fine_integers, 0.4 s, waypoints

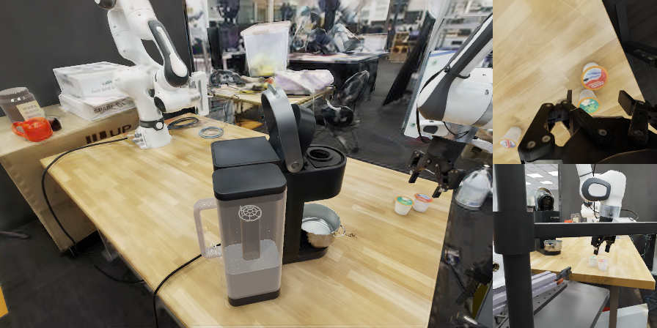R 396 -197 79, 5 16 -99, -92 40 2, 78. Camera 259 589 527, 69 -53 -50, -62 -78 -3
39580,-19699,7890,-16499,25127,1605,7787

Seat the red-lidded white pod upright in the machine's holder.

39613,-21237,7442,-16799,24467,1873,7786
